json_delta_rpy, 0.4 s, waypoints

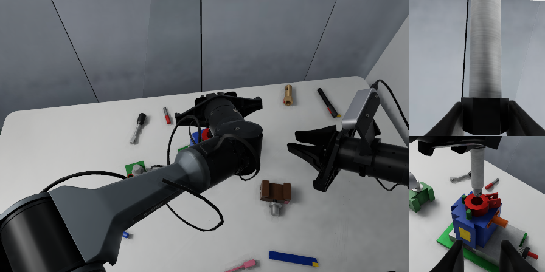R 271 -167 256, 61 66 -43, 74 -68 1, 26. L 397 -21 255, 86 4 -51, -7 100 -5, 32. Camera 10 48 710, 55 -8 -83, -14 -99 0

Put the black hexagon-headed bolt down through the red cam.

{"right": {"position": {"x": 0.0, "y": 0.0, "z": 0.1}, "rotation": {"roll": 0.0, "pitch": -0.1, "yaw": 0.0}}, "left": {"position": {"x": -0.1, "y": -3.3, "z": -21.9}, "rotation": {"roll": 1.6, "pitch": -0.5, "yaw": -1.1}, "grip": 0.00}}
